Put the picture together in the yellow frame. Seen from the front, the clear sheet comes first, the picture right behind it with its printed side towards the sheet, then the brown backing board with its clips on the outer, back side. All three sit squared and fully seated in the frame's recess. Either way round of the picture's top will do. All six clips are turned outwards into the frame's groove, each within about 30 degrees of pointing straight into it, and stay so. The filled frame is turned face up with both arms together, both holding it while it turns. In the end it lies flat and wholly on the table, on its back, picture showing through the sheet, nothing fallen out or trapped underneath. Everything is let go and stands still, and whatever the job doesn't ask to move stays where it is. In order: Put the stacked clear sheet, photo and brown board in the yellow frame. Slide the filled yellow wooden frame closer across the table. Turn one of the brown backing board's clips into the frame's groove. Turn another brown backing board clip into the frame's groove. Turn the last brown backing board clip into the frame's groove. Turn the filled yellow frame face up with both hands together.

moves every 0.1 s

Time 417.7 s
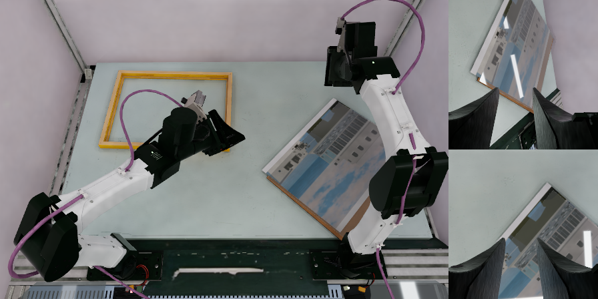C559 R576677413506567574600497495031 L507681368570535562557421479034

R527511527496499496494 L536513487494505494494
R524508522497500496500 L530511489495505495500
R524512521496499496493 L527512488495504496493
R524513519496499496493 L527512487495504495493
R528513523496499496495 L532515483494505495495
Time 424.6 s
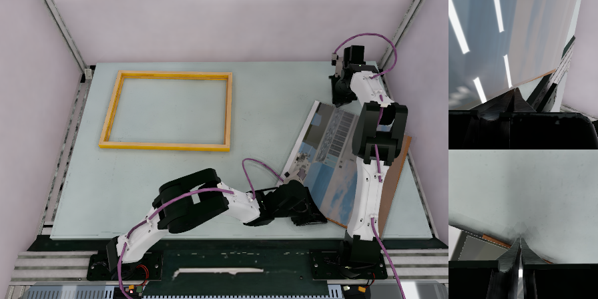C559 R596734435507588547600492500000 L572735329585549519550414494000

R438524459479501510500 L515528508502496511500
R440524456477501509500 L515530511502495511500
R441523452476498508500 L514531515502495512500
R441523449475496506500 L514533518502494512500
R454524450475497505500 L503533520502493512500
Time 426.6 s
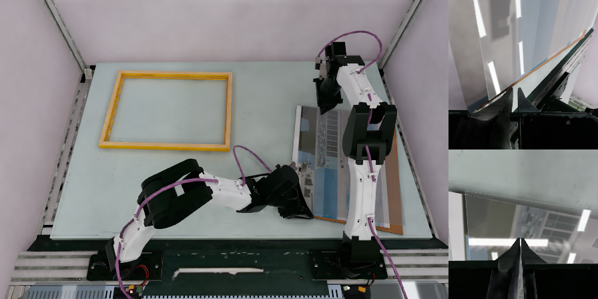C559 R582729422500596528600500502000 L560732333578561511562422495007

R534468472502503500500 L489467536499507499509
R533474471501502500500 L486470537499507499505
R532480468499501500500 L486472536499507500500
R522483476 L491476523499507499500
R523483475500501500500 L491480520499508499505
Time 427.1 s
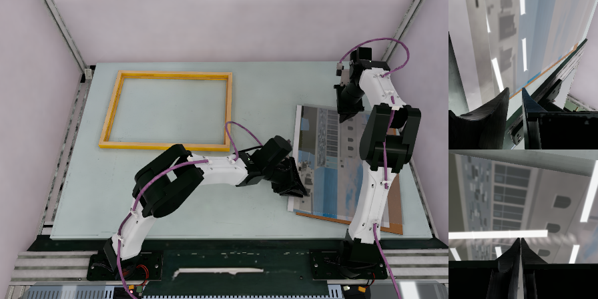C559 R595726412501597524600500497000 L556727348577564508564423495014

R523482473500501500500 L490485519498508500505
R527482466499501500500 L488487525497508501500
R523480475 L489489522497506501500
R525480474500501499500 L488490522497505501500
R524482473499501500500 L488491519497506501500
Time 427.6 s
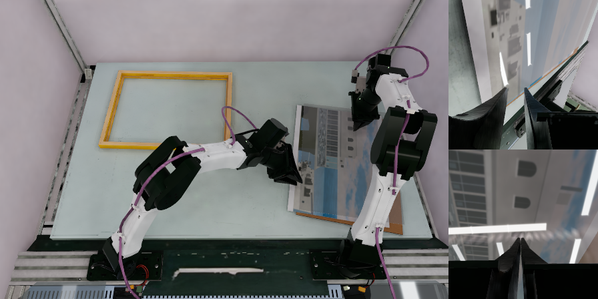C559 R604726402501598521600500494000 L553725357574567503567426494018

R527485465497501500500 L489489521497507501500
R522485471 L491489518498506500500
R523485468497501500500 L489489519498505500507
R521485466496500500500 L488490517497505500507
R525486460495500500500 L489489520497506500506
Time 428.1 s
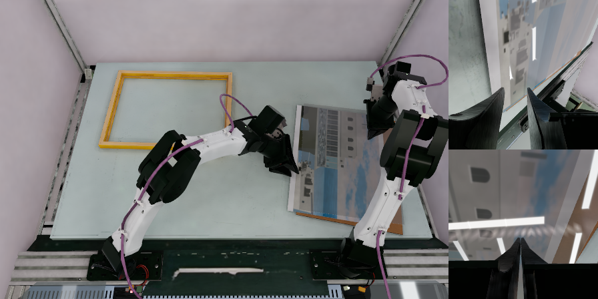C559 R615725393502598518600500492000 L550724364572569499569428493024

R520485465495500500500 L490489517497505499500
R521485464495501501500 L489490517497505499500
R520486464495500501500 L488490515497505500500
R524487458494500501500 L490489518497506500500
R518486464495501501500 L491489514497505499500
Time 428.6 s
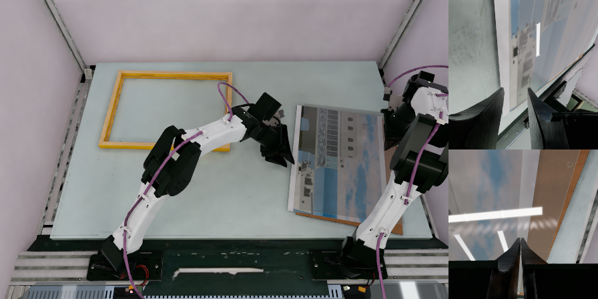C559 R626725383501599513599500488000 L548724372570572496571430492025

R519488463494501500500 L490492514497504499506
R518490463494500500500 L489496513496504499506
R522492458493500500500 L491498516497505499500
R518491464494500500500 L492496513497504498500
R513499470495500500500 L493504509497503498500
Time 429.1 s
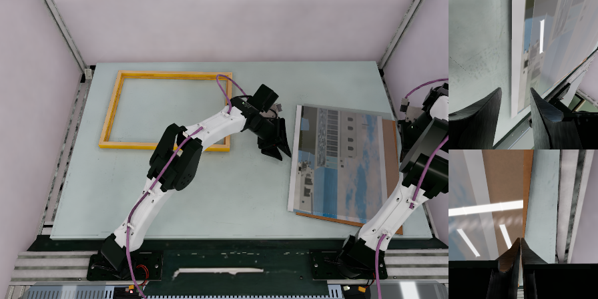C559 R635726373501600509599501485000 L545726378567574494573432492031

R505506478496499500500 L495507504497503498500
R502511481496499500500 L499509503498503497500
R501506488497499499500 L500504503499503496500
R503505492 L500501503499502496500
R502507493 L502497504500502494500
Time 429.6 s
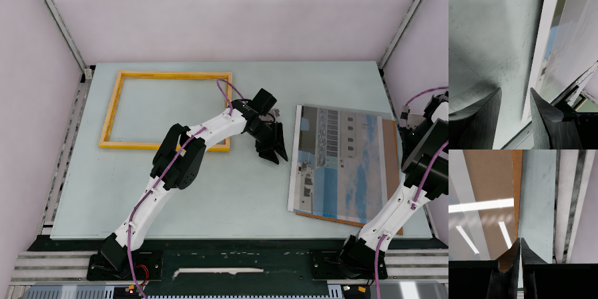C559 R636731370500600507599501486000 L544732378565575491575434493031

R500510492 L502498504500502494500
R499510491 L503500504500502494500
R500510492 L502501503500502495500
R500511491497500500500 L501503502500502495500
R499512491497500500500 L500505502500501496500
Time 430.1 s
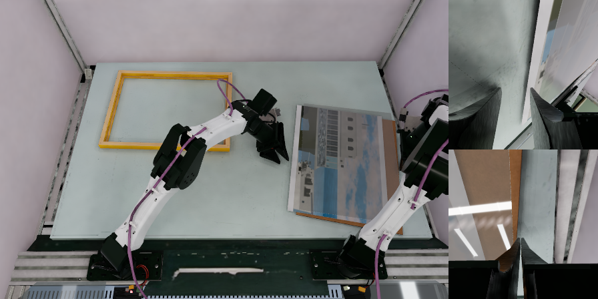C559 R636734370501600509599500487000 L545733379567574491573432492031

R499512490496500500500 L500508501499501497500
R499508491496500500500 L498508500499501497500
R498505491496500500500 L498508499
R498503490496500501500 L497508499
R497503490496500501500 L496508499
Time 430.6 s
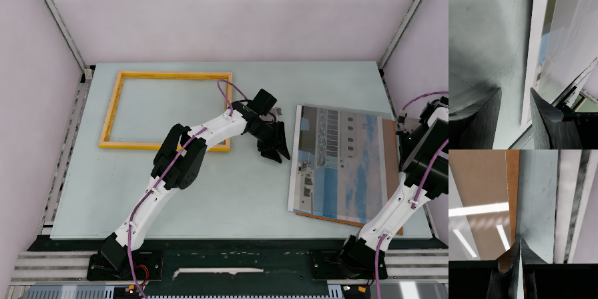C559 R637736370501600509599500487000 L546732380569572492571431490031

R497503490496500501500 L495508499
R497503490496500501500 L495508499
R497503490496500501500 L495508499
R497503490496500501500 L495508498
R497503490496500501500 L495508499
R497503490496500501500 L495508498
R497503490496500501500 L495508498
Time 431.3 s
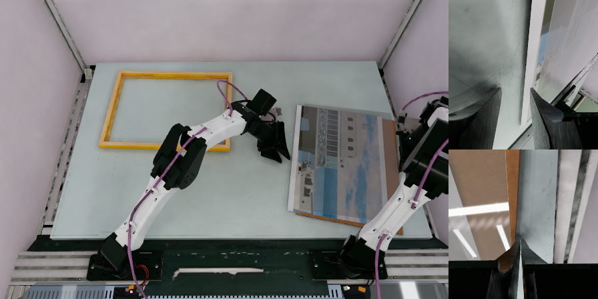C559 R637736370501600509599500487000 L546732380570571491570430490031

R497503491496500501500 L495508499
R497503491496500501500 L495508498
R493503494496502501500 L498508504497502498500
R490503496496504501500 L501507509497503494500
R486503498496505501500 L505506514496505490500
R483503500496507501500 L506505518496506488500
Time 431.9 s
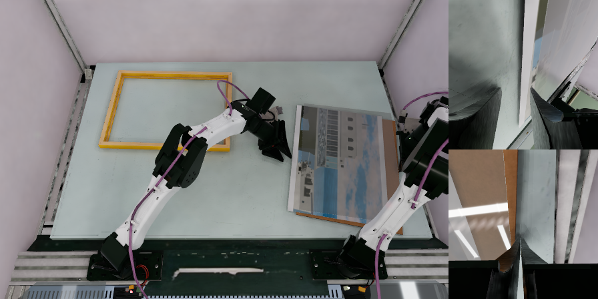C559 R637736370502600508599499485000 L548732382574566487565424490031

R472503502496506501500 L503506515498504492500
R459503504497505502500 L499506509499502496500
R447504506498503504500 L495507503
R436504509499503506500 L495507503
R432504511499502508500 L495507503
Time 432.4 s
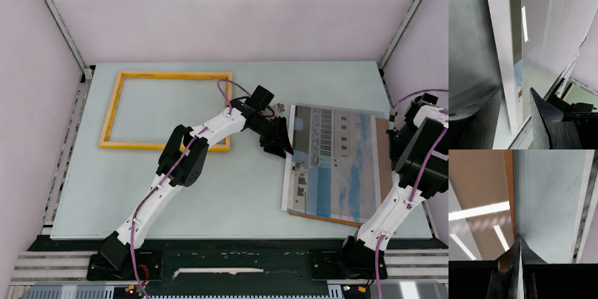C559 R630736372510599506598491484000 L550732384578560484559420490031

R431504511500503509500 L495507503
R500500500500500500500 L500500500500500500500
R500500500500500500500
R507500500
R504500500
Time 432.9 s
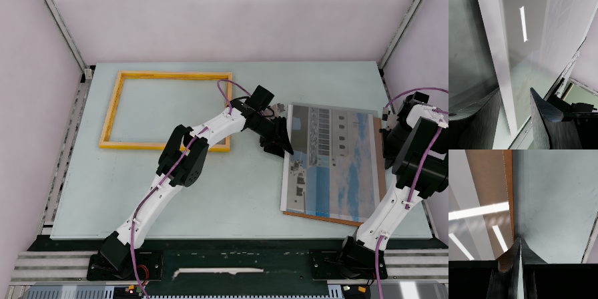C559 R626736372509599507599492485000 L550732384578560484559420490031

R504500500
R504500500
R504500500
R504500500
R504500500
R504500500
R504500500
R504500500
R504500500
R503500500
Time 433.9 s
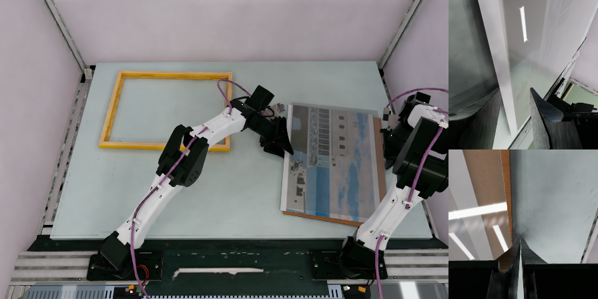C559 R627736372508599507599493485000 L550732384578560484559420490031

R502500501
hold
hold
hold
hold
hold
R500500500
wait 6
R496501500500501502500 L500503500
R491502499500503504500 L501507501
R487504499500504506500 L501510502500500501500
R483505498499505508500 L501514502
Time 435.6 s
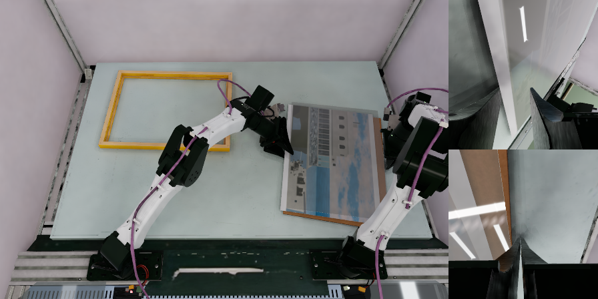C559 R627736372508599506599493484000 L550732384578560484559420490031

R475505500499504508500 L501513502
R467505501499503508500 L500513501
R460505503499503508500 L499513501
R454505503499502508500 L499513501
R468505500500501509500 L499511502499499498500
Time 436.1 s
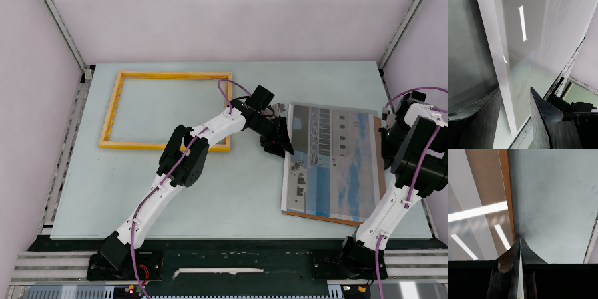C559 R626736373512599505598489482000 L550732384579559484558419490031

R484505496500501511500 L498509502499499494500
R486505496501501512500 L498509501498499490500
R485505497501501512500 L497509501497499490500
R474505499501500511500 L497509501497498491500
R464505501500500510500 L497509501497498491500
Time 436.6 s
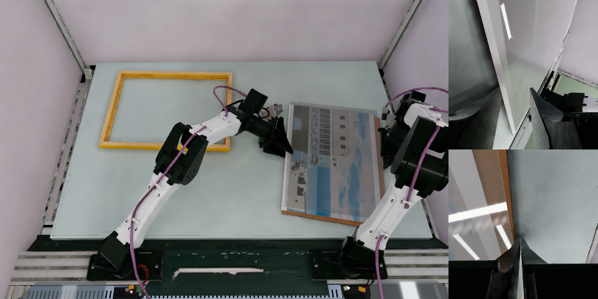C559 R625736373511599505598491481000 L550732384587545480545411492030

R451505504500500510500 L498509501498497495500
R441505505500500510500 L498509501499497499500
R429505507500500511500 L498510501500497502500
R418506510501501515500 L498510502500496503500
R420505509502501519500 L499510501501496504500
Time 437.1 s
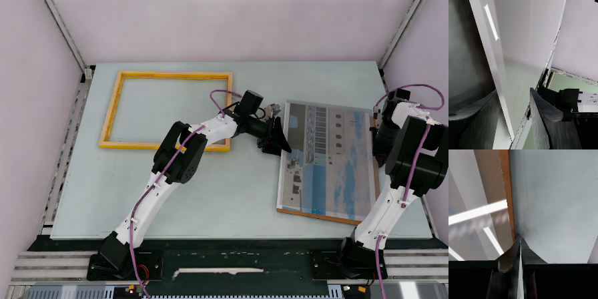C559 R620736375520598504597481483000 L549732385590539480539408493030

R445505502502502520500 L499508501500496503500
R472505494502503520500 L499506500500497503500
R488505491501503520500 L500505500500497503500
R487505492501502519500 L500505500500497503500
R489504492500500515500 L501501500499497499500
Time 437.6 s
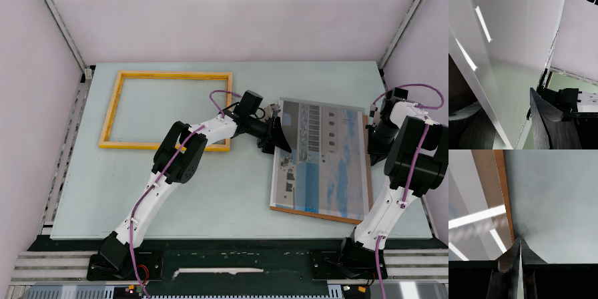C559 R616736376510599507597491480000 L549732385590538480538408493030

R491502491498499511500 L502498500498496496500
R491502491497498509500 L503497499498497494500
R491502491497499508500 L504496499498497494500
R491502492497499507500 L504495499498497495500
R491502492497499506500 L505494499498497495500
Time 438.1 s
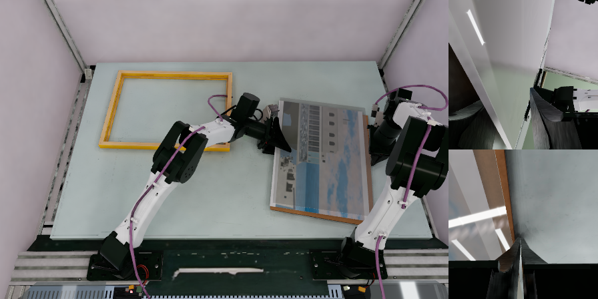C559 R616736376507599508598495480000 L550731385593531481530405494030

R495499492497499506500 L504495498498498496484
R497496491497499506500 L503497498497498498484
R499494491497499506500 L502497497497499498488
R498494492497499505500 L502495497497500498500
R498492494498499505500 L502496496497500498483
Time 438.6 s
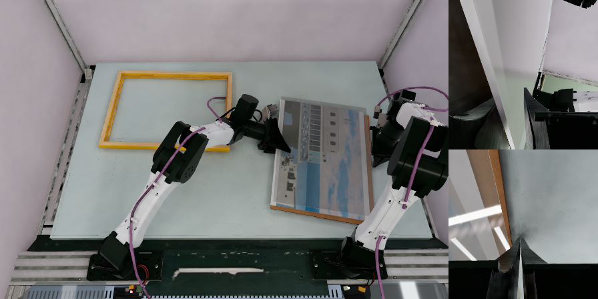C559 R617736374505600507598496480000 L550732386594529483528404494017

R499490496499499504500 L502497496497500498483
R500488497499499504500 L501498496497500499484
R502486499500499504500 L500500496497500499490
R501486502501499503500 L500501496
R498487503501499503500 L500501496
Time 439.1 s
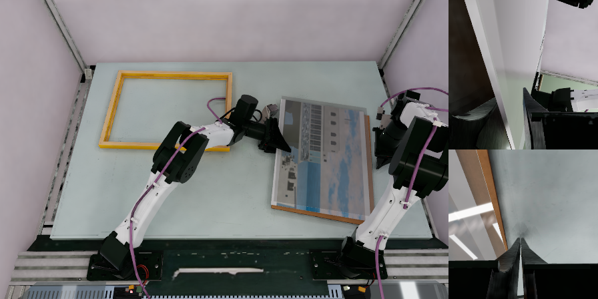C559 R619735372504600504598496479000 L550731386595527483526404495015

R496489502501499503500 L500501496
R495490502501498503500 L500501496
R496490503502498503500 L500501496
R496490503502499503500 L500501496
R496490503502499503500 L500501496
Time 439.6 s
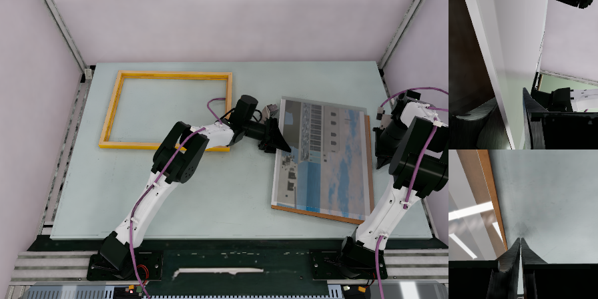C559 R619735372504600504598497480000 L550731386595526483526404495015

R495490503502499503500 L500501496
R496490503502499503500 L500501496
R496490503502499503500 L500501496
R495490503502499503500 L500502497498500502490
R495490503502499503500 L499502497498500502490
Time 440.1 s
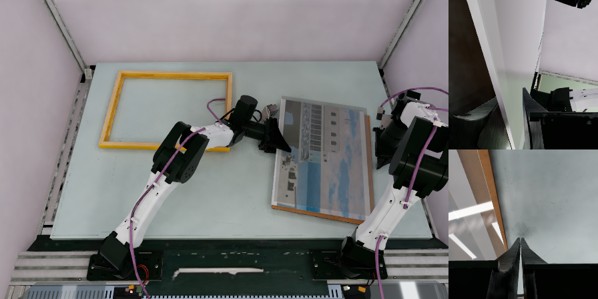C559 R619735372504600504598497480000 L551731386595525483525403495015

R496490503502499503500 L499502497498500502490
R496490503502499503500 L499502497498500502490
R495490503502499503500 L499502497498500502490
R495490503502499503500 L499502497498500502490
R495490503502499503500 L490487496498500498490
R495490503502499503500 L481472494498499493490
R496490503502499503500 L473458494499499489490
R496490503502500503500 L470444497500499485490
R497491504502500502500 L469432502502500483490
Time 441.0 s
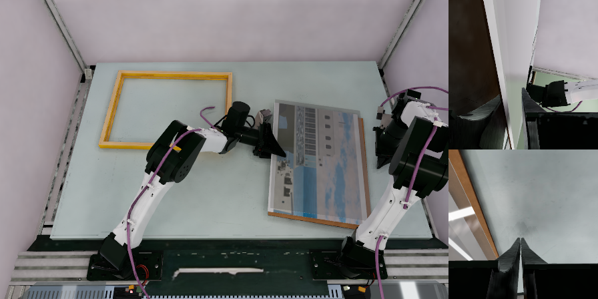C559 R619734372504600503598497481000 L545729380596521484522402500012

R497493503502500502500 L467420506505499480490
R497493503502500502500 L476427510507500482490
R497494503502500502500 L474420510512499482492
R497493503502500502500 L483427510514500483492
R497493504502500502500 L476415506518500482493
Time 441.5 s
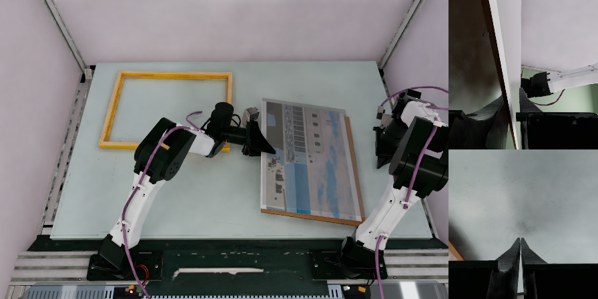C559 R619734372504600503598497481000 L536721379598514488515401506008

R497493504502500502500 L482418508519501483493
R497494504503500502500 L486422508521502483493
R497495504502500502500 L493425509523503483493
R497495503502500502500 L485414505531502482493
R497495502 L485417503530503482493
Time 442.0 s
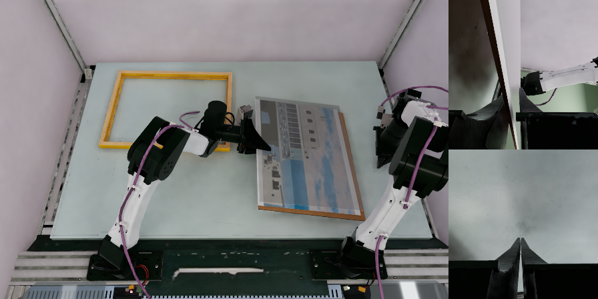C559 R619733372504600503598497481000 L532717379599513491514401509008

R497495503 L487418504530503482493
R497495503 L492422509530503482493
R497495503 L483415505535502482493
R497495503 L484421504533503483493
R497495503 L486422504533503483493
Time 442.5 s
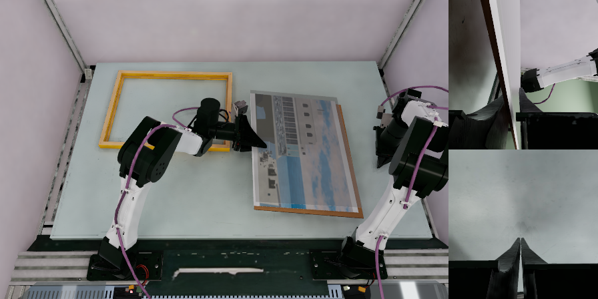C559 R619733372503600504598497481000 L528710379599511494511401502008

R497495503 L491425506531504483493
R498496502 L485422503536503484493
R499497501 L487427501534503485493
R499497501 L487427501533503485493
R500497501 L482418502538502485493
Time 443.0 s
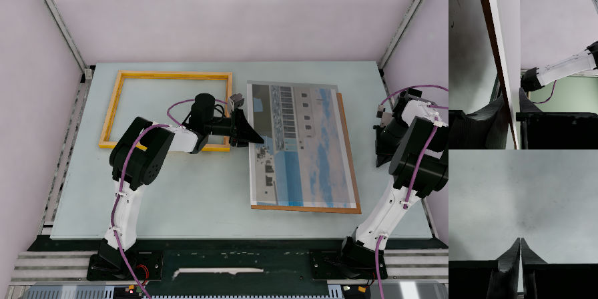C559 R618733373502600504598499481000 L526705380599509496509401491008

R500497501 L485425502535502486493
R500497501 L478420501540501487493
R500497501 L482425502536502487493
R500497501 L477422500540501488493
R500497501 L482429500536502488493
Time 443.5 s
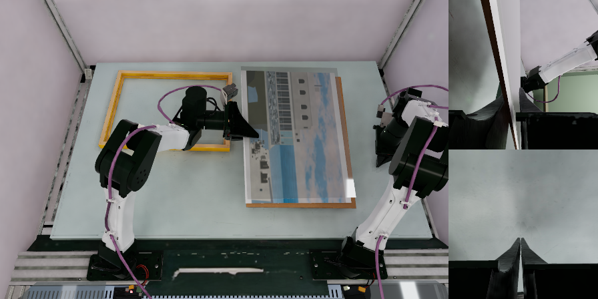C559 R618733373502600504598499481000 L521696380600508499508404475008

R500497501 L478427499539501489493
R500497501 L476423499543500488493
R500498501 L479429498540501489493
R500498501 L478427498543501489493
R500498501 L478427499546501489493
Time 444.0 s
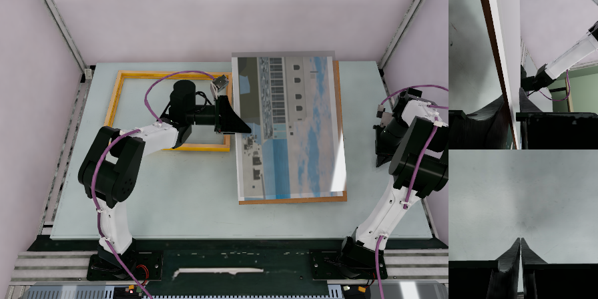C559 R618733373502600505598499481000 L515688379600508503508411456008

R500498500 L476430498548501490493
R500498500 L474430497550500490493
R500498500 L475432497552501491493
R500498500 L476435496553501492493
R500498500 L479439497553502492493
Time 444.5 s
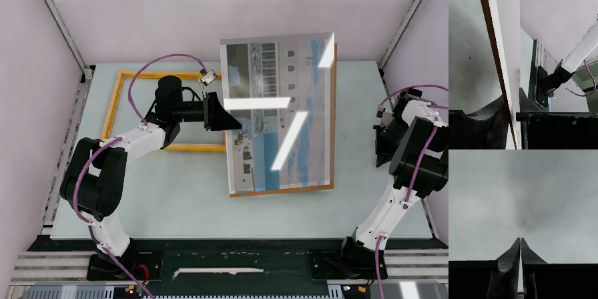C559 R618733373502600505598499481000 L508680379599506508510429430008

R500498500 L480444496553503493493
L481447497553503493493
L482449497553503494493
L482448497554503494493
L482446497554503494493
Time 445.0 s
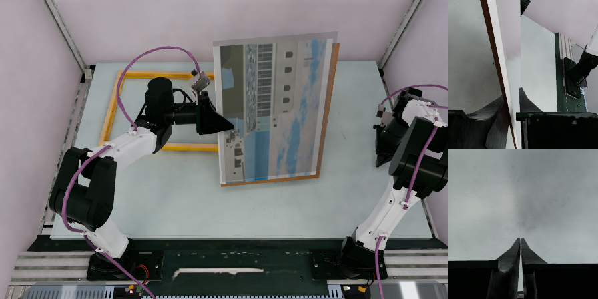C559 R618732373502600505598499481000 L503680378599506510511455411008

L482445497555503494493
L483446498555503494493
L487459498546504494493
L491472499537504493493
L494481500530504493493
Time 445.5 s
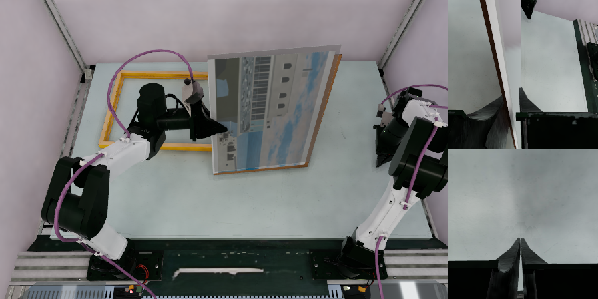C559 R618732373502600505598499481000 L499681376599505510511481402008

L496482502526504493493
L497486504522503494493
L497484507520502495493
L497487508518501496493
L497489509516500496493
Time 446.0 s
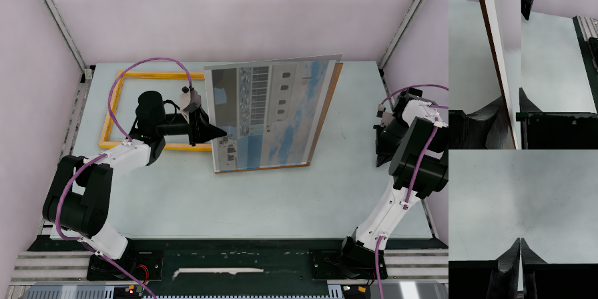C559 R618732373502600505598499481000 L499683374600502507507488401008

L497491509515500496493
L497494510514500497493
L498495511512500497493
L498498511512499497493
L497501511511499498493
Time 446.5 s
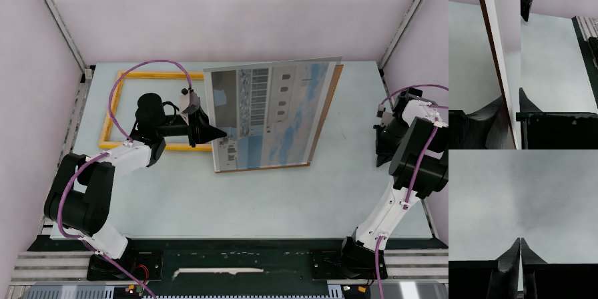C559 R618732373502600505598499481000 L499683374600500506506490401008

L497501510511499498493
L497501510511499499493
L497501511510499499493
L497501511510499499493
L497501511510499499493
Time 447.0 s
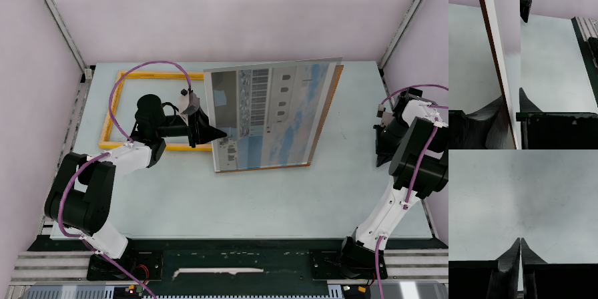C559 R618732373502600505598499481000 L499683374600499506506491401008

L497501511510499499514
L497501511510499499506
L497501511510499499505
L497493509510499499500
L497488508511500498500
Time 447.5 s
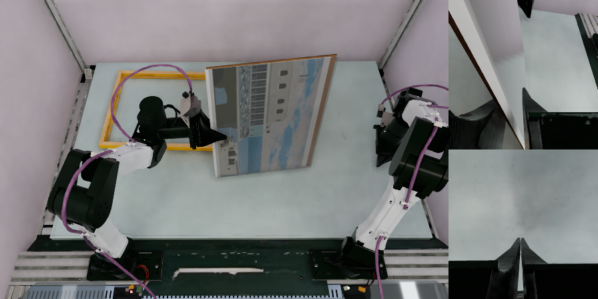C559 R618732373502600505598499481000 L499687375600501507507490401014

L497487507511500498500
L497486507511500498500
L497485507511500497500
L497485507511500497500
L497485507511500497486
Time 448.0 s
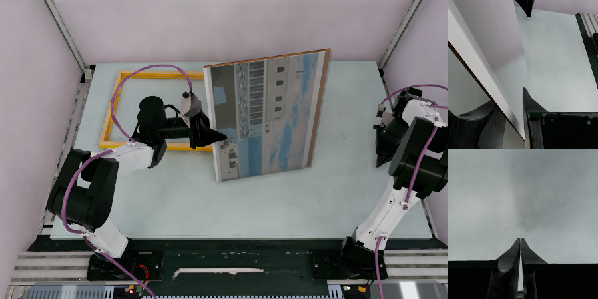C559 R618732373502600505598499481000 L499687375600501507507490401014

L497485507511500498486
L497485507512500498487
L497486508514500498488
L497486508513500498488
L497486508513500498490
L497486508513500498490
L497485508514500498490
L497485508514500498490
L498486508513500498490
L498486508513500498490
L498486508513500498490
L498486508513500498490
L498486508513500498490
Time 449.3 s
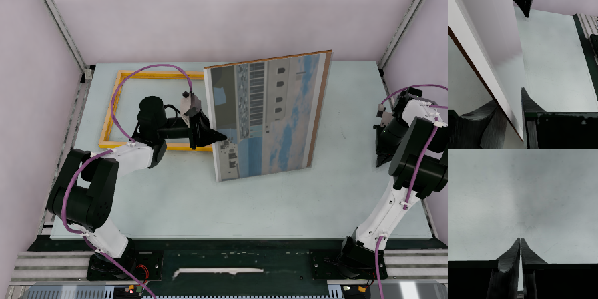C559 R618732373502600505598499481000 L499687374600501506507488401012

L498486508513499498490
L498486509512499498490
L498487509511498498490
L498488510510497498490
L499488510509497498490
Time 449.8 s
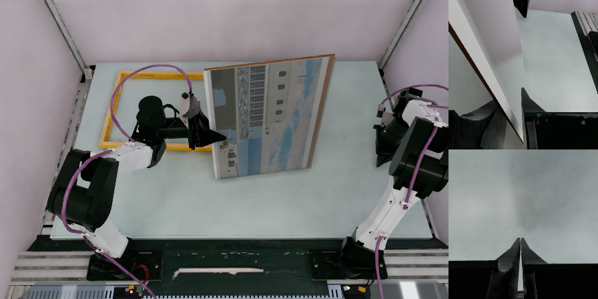C559 R618732373502600505598499481000 L498686374600500504504492400012

L499488510508497498490
L499489510507497498490
L499489509507497498490
L499490509505497498490
L500492508503497499490
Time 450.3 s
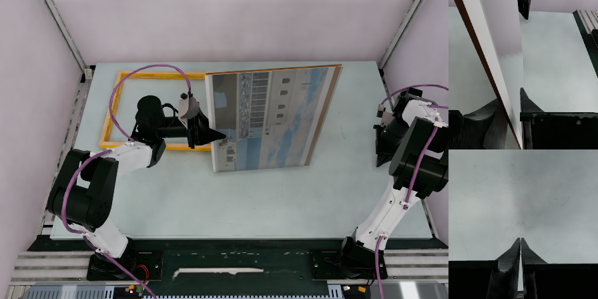C559 R618732373502600505598499481000 L498685374600499503503498400010

L500493508502496499491
L500493508501496499491
L500493508501496499491
L500493508501496499491
L500493508501496499491
L500493508501496499491
L500493508500496499491
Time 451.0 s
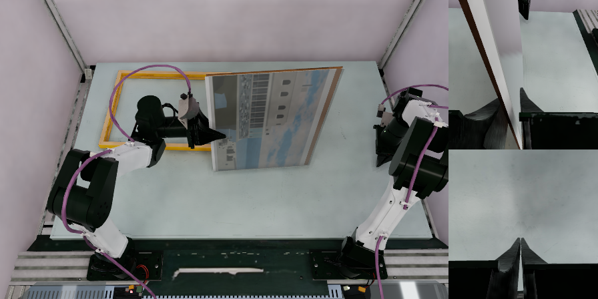C559 R618732373502600505598499481000 L498685374600499503503499400009

L500493508500496499491
L500494507500496499492
L500494506499497499493
L501494504498498499493
L501494501497499499493
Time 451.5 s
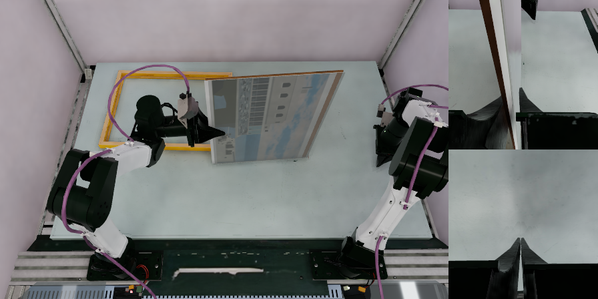C559 R618732373502600505598499481000 L498685376600499506506503400008

L502494500496500499493
L502494500496500499493
L502494500496500499493
L502494500496500499493
L502494500496500499493
L502494500496500499493
L502494500497500499493
L502495499
L502495498
